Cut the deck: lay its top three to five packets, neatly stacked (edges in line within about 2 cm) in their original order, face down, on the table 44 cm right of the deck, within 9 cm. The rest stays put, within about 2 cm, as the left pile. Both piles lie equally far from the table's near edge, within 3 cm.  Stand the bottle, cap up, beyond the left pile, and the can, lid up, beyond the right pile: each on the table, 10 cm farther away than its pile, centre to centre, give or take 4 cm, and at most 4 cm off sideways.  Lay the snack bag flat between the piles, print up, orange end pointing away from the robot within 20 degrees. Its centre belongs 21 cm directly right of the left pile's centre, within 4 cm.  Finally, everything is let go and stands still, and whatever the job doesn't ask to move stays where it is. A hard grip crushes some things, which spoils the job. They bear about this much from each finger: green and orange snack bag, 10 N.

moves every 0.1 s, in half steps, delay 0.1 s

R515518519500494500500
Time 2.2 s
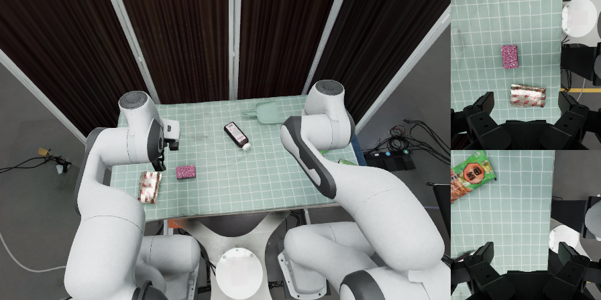C561 R564714363502600496507496400085e570626248 L441711360501600502502502400085e445627240

R527536540500490500500
R530538540500490500500
R542552552498486501500
R547558560497484499500
R555562569499482498500
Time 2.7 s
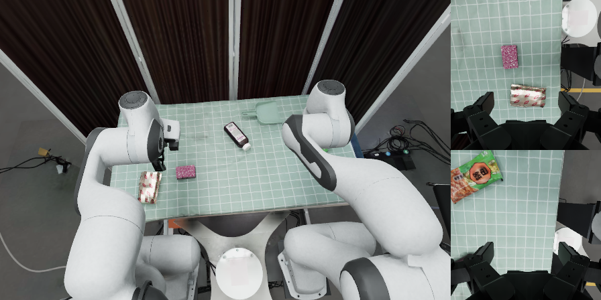C561 R567718368501600498511498401085e571624254 L441711360501600502502502400085e445627240

R546552558499484498500
R548554562497484499500
R551556565497482499500
R557560571499480498500
R549552559498484497500
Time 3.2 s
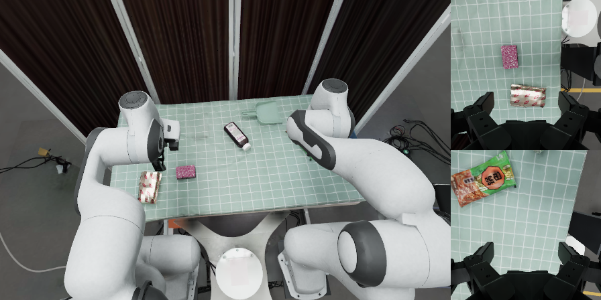C561 R574727378500600499520499402085e571620268 L441711360501600502502502400085e445627240

R550554561498484497500
R551556565498482497500
R555562572499480498500
R547554560499484498500
R548558562499484498500
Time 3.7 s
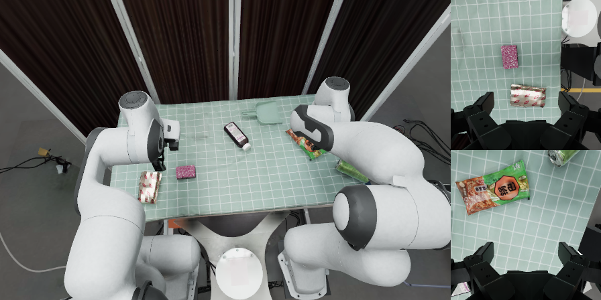C561 R581736388500600499529499404085e572619283 L441711360501600502502502400085e445627240

R549560566499482498500
R552564571498482501500
R543554560498486501500
R545558564498486501500
R545562568499484503500
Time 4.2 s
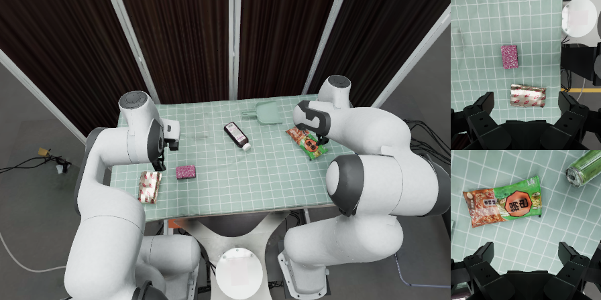C561 R589744398502600499538499408085e572620298 L441711360501600502502502400085e445627240

R549566573499482503500
R541558561499486503500
R542562563499486503500
R543562565501484502500
R543560565501484502500
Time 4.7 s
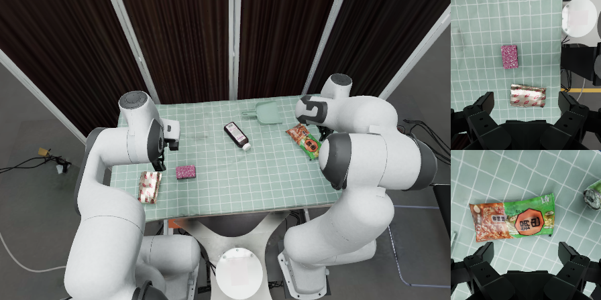C561 R596753408501600499546499411085e573624313 L441711360501600502502502400085e445627240

R541558561501486502500
R529546546499490503500
R522544538499492503500
R513540532502494503500
R511540529502494503500
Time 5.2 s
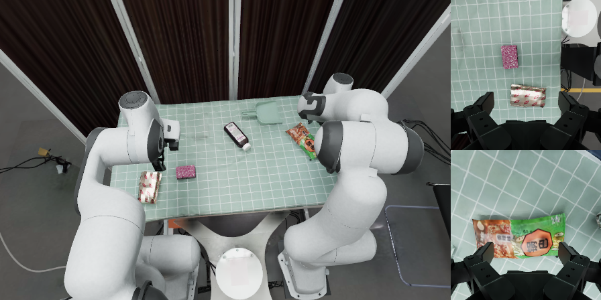C561 R602761415501600499552498415085e574630323 L441711360501600502502502400085e445627240

R508538523502494503500
R508534521
R507532519
R507530519
R507530519502496503500
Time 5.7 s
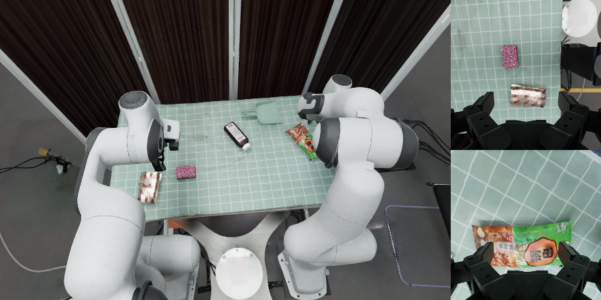C561 R603765418501600499554499416085e574632327 L441711360501600502502502400085e445627240

R506528517
R505522516
R503518512
R502514511
R501512509
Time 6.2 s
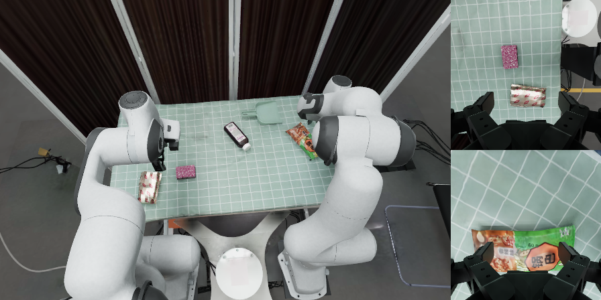C561 R604767419501600499555499416085e575634330 L441711360501600502502502400085e445627240

R501512509
R503510508
R503508505
R502504503
hold
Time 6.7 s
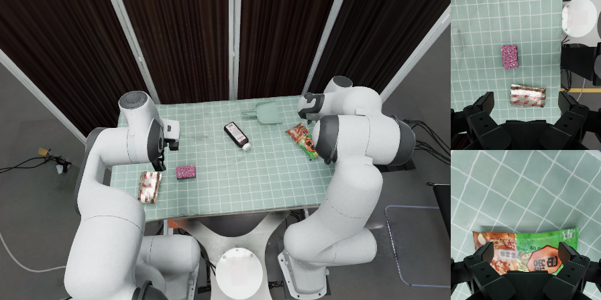C561 R604769420500600500555500417085e576635331 L441711360501600502502502400085e445627240

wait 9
R514514508500498500500
R531530516
R545554526500496500500
R555576534
R544570532
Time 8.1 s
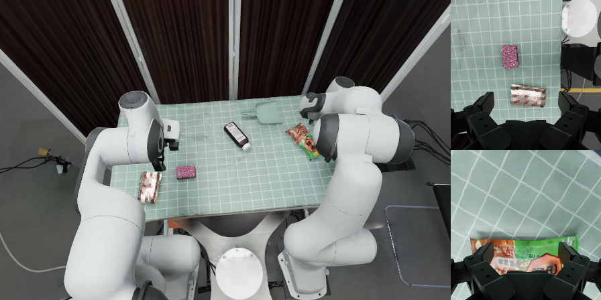C561 R608772421500600500556501417085e577637333 L441711360501600502502502400085e445627240

R526566526
R511558521
R501550516
R499546513
R500534512
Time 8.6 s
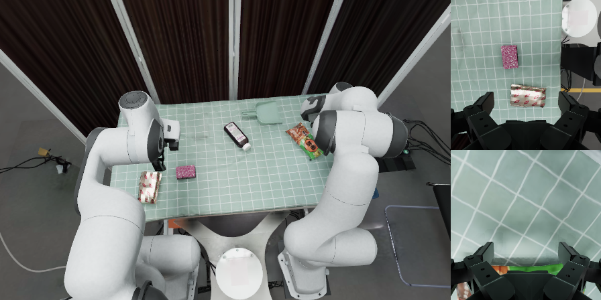C561 R612782424500600500557500418085e580644340 L441711360501600502502502400085e445627240

R504522510
R504512510
R504506510
R494500502
R482498495
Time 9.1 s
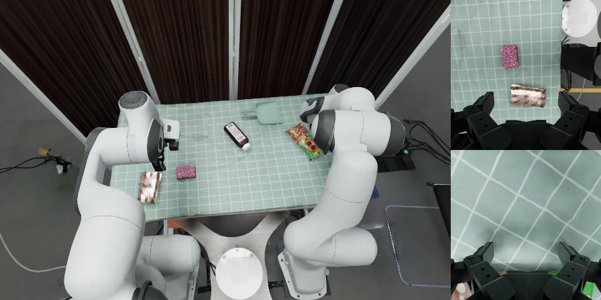C561 R612785424500600500557500418085e580646342 L441711360501600502502502400085e445627240

R468500480500502500500
R458500467500506500500
R440498450500508500500
R423494438499508498500
R433488443499508498500
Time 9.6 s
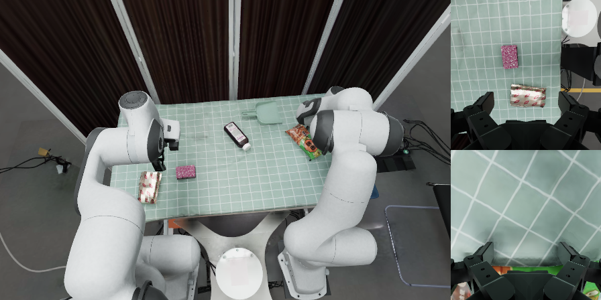C561 R607787422499600500557500418085e579645342 L441711360501600502502502400085e445627240

R425486438
R424484437502504499500
R438484442
R433486438
R428486434499504498500
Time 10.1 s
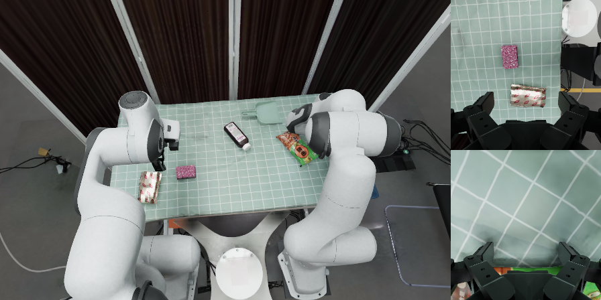C561 R594787415499600500557501418085e574641338 L441711360501600502502502400085e445627240

R438486442
R435486442499502498500
R438486442
R441486445
R458486453
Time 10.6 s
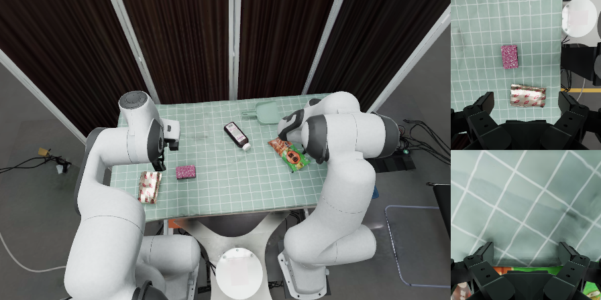C561 R583787408499600499558500418085e570637335 L441711360501600502502502400085e445627240

R463486457
R468486461
R471488462
R473488465
R474490467
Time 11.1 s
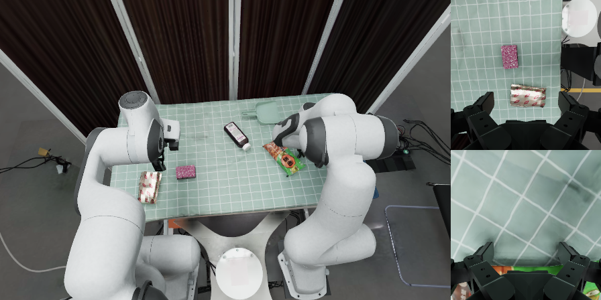C561 R577787403499600499557500418085e568635332 L441711360501600502502502400085e445627240

R476490470
R476490470
R477490472
R480490472
R485488476
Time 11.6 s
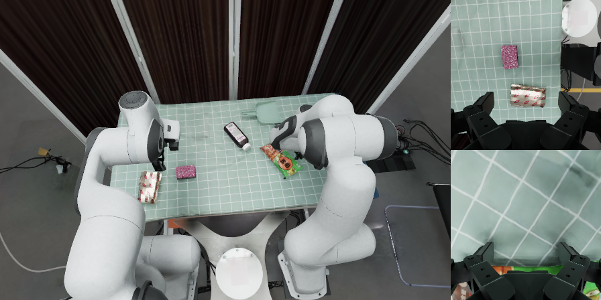C561 R574787401499600499557500418085e566635331 L441711360501600502502502400085e445627240

R491488478
R493488481
R495490482
R494490483
R495490484
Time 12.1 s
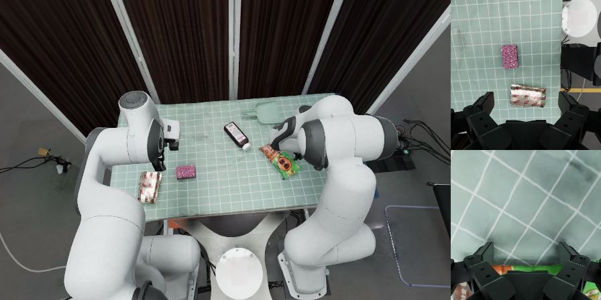C561 R573786400498600499557500418085e566634330 L441711360501600502502502400085e445627240

R495492484
R498492489
R500496493
R503498498
R506500501
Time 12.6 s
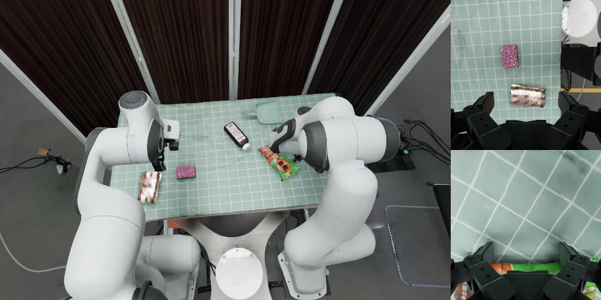C561 R571785398499600500556500417085e566633328 L441711360501600502502502400085e445627240

R505502504
R504502502
R502504503
R502504503
R499504503
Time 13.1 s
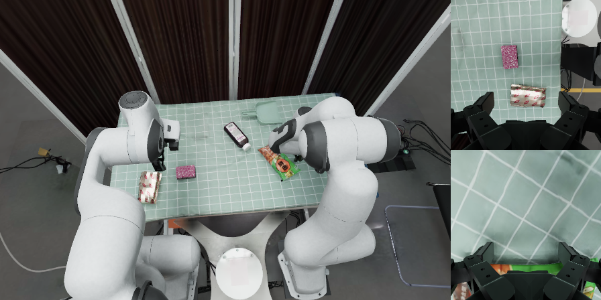C561 R572785398500600500556500417085e566633328 L441711360501600502502502400085e445627240

R499504503
R499504503
R502504503
R502504503
R502504503
R501504502
R499504503
R475504487
R450502470
R448502467
R437500452
R430496442
R446492449
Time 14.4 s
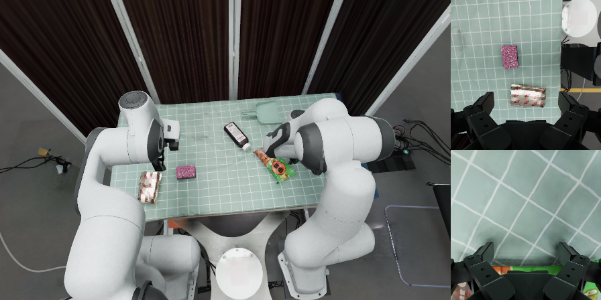C561 R565787394500600499557499418085e563633328 L441711360501600502502502400085e445627240

R445486440503518501500
R446482433503534501500
R438482424501548502500
R433482420501552502500
R428482423501556502500
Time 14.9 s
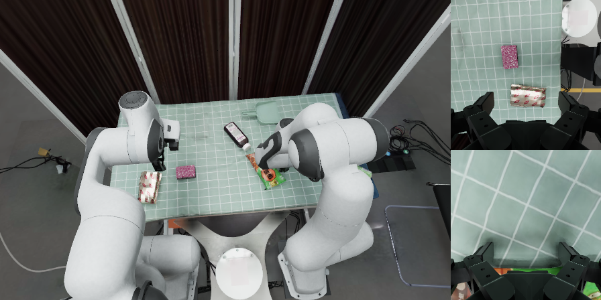C561 R554788385501600499544499410085e558631325 L441711360501600502502502400085e445627240

R427482426502558503500
R425482434502560503500
R427484440502560503500
R427484449501560502500
R427484456501560502500
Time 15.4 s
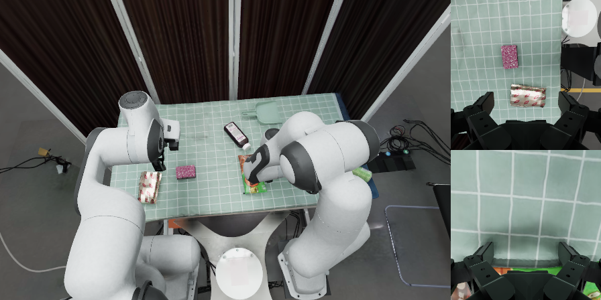C561 R539787375501600500511499401085e551629319 L441711360501600502502502400085e445627240

R427486463502560503500
R426490466500560504500
R425492474500560504500
R426492483499556503500
R444492493499542503500
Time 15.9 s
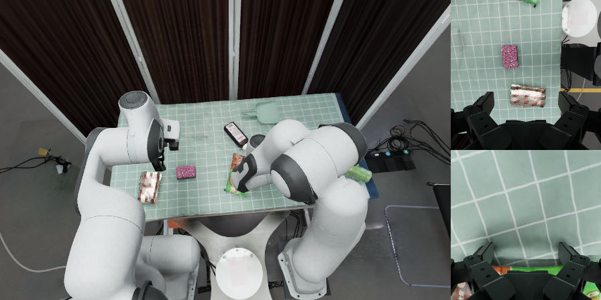C561 R525787369501600500476501403085e545629315 L441711360501600502502502400085e445627240

R459494507498516501500
R475498516497494499500
R483500525496474500500
R488502529494462499500
R493502523494466499500
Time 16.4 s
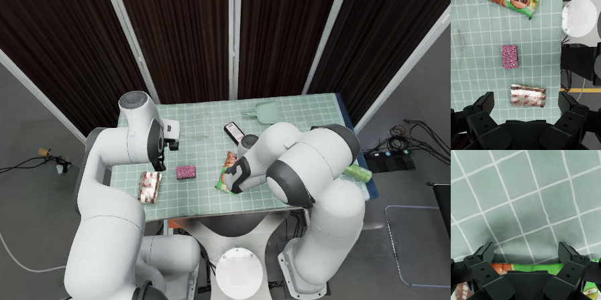C561 R518786371500600502473502404085e542629314 L441711360501600502502502400085e445627240

R493502519494466499500
R492502514494468499500
R491502513493466500500
R492502510494472502500
R490502511494470502500
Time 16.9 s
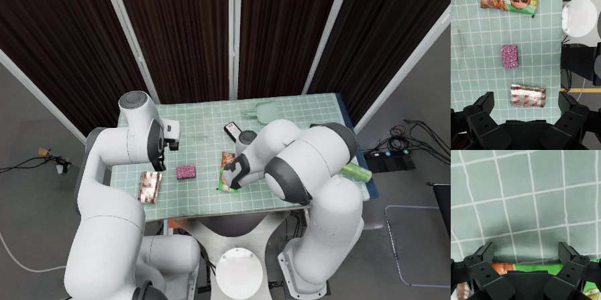C561 R516786375500600503492503400085e542631316 L441711360501600502502502400085e445627240

R490502511496470500500
R491502508494474499500
R493502504494482499500
R497502499493488500500
R499500498493492500500
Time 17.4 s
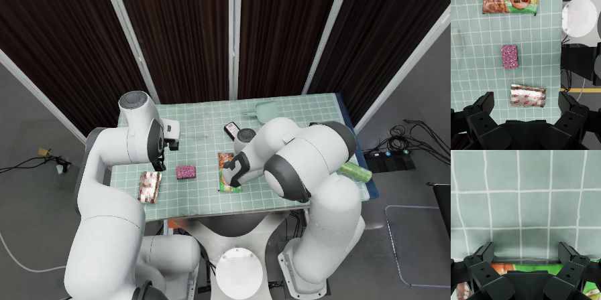C561 R515786378500600503505503400085e542631317 L441711360501600502502502400085e445627240

R500500496494494502500
R500500496496496500500
hold
hold
hold
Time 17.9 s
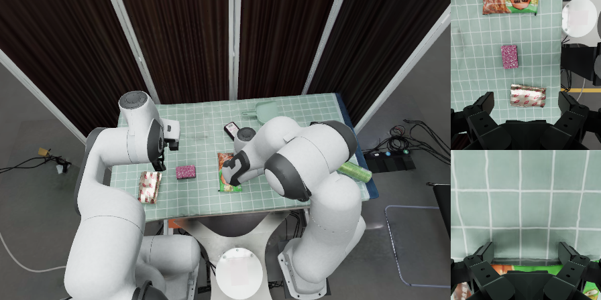C561 R515786377500600501508501400085e542631318 L441711360501600502502502400085e445627240

hold
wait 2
R513484501 L502516503
R525470503 L504532510
R534440502 L506544513
R538414500 L507554515
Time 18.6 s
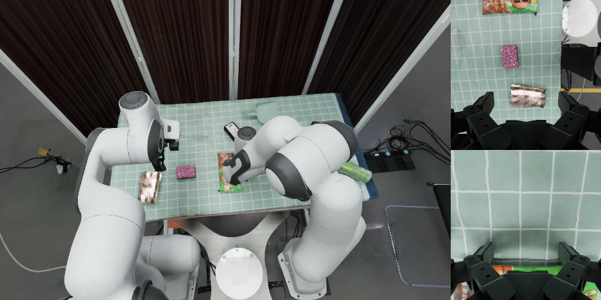C561 R516785378500600500508500400085e544631317 L441712360501600502502502400085e445627241

R537396495 L510554515
R553398486 L511556517
R568410476 L513556518
R582424469501502502500 L513558518
R570446468 L514548515
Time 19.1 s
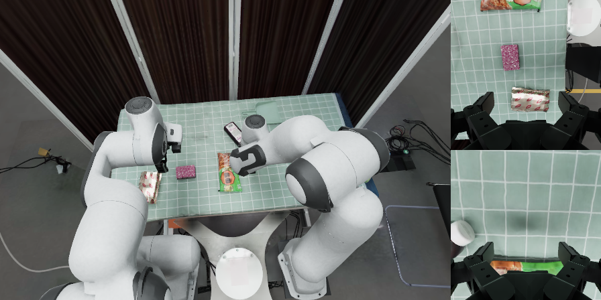C561 R524771380501600500509500400085e554624308 L441721362501600501502501400085e445624246

R572450468 L514548515
R573450470 L515550516
R581446470 L516556518500496500500
R566454473502498503500 L516548514
R567452472 L516550514
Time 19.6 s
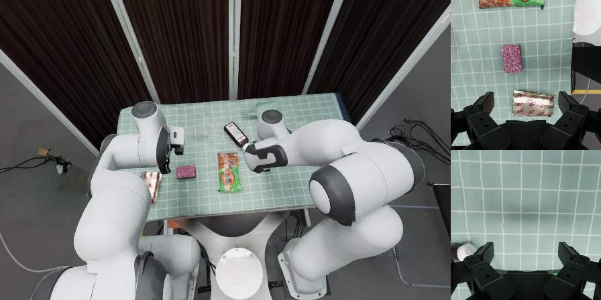C561 R537762379501600499508499400085e564620299 L442729365500600501502501400085e444622252

R569450471 L517550515
R578446470501496502500 L518556517
R563456472 L516546514
R564454474 L516550514
R566454473 L517552515
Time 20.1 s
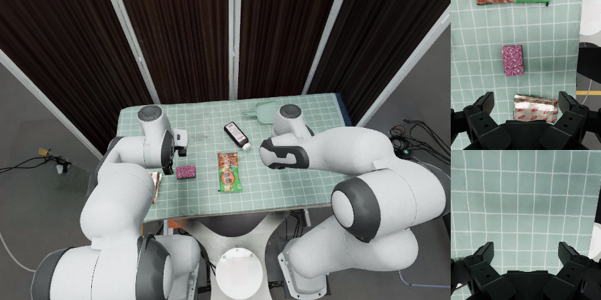C561 R551754377502600499510499400085e573619289 L442736367500600501502501400085e444620260

R574452472 L518556517
R558460473 L517548513
R560460472503498505500 L517550513
R562458470503496505500 L519552514
R570454472503496505500 L518556517
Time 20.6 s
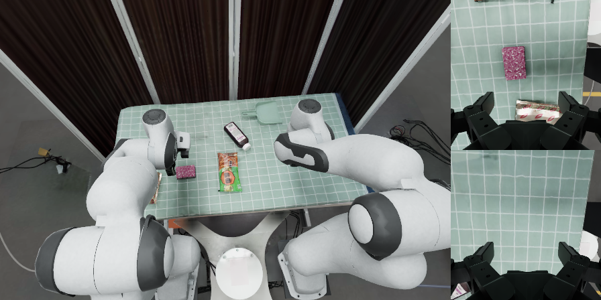C561 R564746376502600499510499401085e579619279 L443744369500600501502501400085e444619268

R555464475503496505500 L517548513
R558462475 L517550513
R559460477 L517552515
R569454478 L518556517
R555462482 L516548514
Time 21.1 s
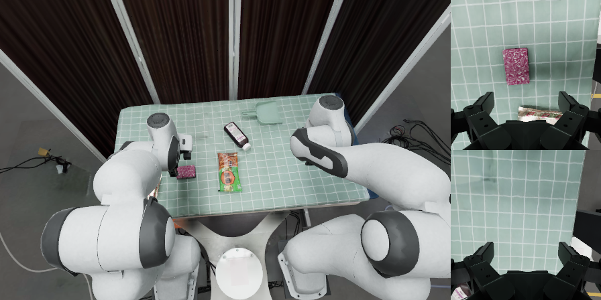C561 R577739374501600499511499401085e582621269 L444752371500600501502501400085e444618277

R559458484 L517550515
R561458485501496502500 L518552517499496498500
R571454486 L518554522
R556462488 L517546520
R559462489 L516546521
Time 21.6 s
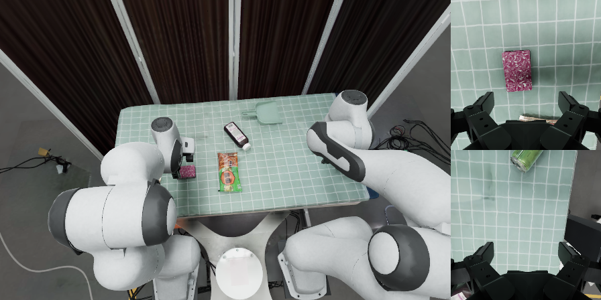C561 R590731372501600499512499401085e584623261 L445760372500600500502500400085e444619286

R559462489 L516544521
R561462488502496503500 L515542519
R557464490 L515538519
R549470491 L513536518
R537476491 L513532518
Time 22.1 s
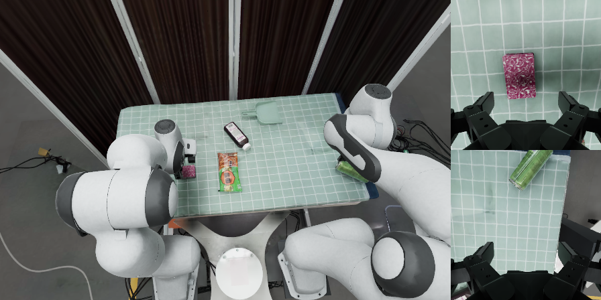C561 R602724370501600500513499401085e585624258 L446766374500600500503500400085e444620294

R528482492 L512528516
R522488493 L511524514
R517490494 L511522514
R516492495 L509520514
R515494493 L510520512
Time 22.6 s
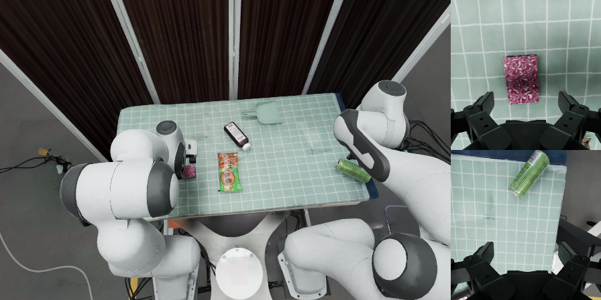C561 R608720370500600500513500401085e585624256 L447770375500600500503500400085e444621299

R515494493 L510518512
R513494494 L510518512
R508496495 L509514511
R504500495 L508512509
R500502496 L508510509
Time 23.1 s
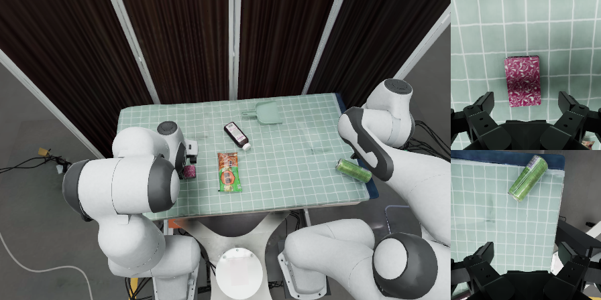C561 R610718369500600500513500401085e585625256 L447771376501600500503500400085e444622301

R497504495 L508508509
R497504495 L508508509
R497504495 L508508509
R497504495 L507508507
R493504497 L505506504
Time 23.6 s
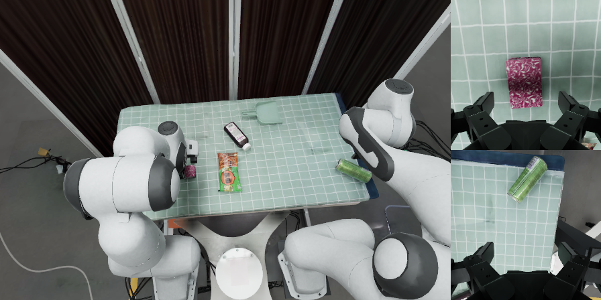C561 R611718369500600500513500401085e585625256 L448772377501600500503500400085e444622302

R492504498
R492504498
R493504500
R497502499
hold
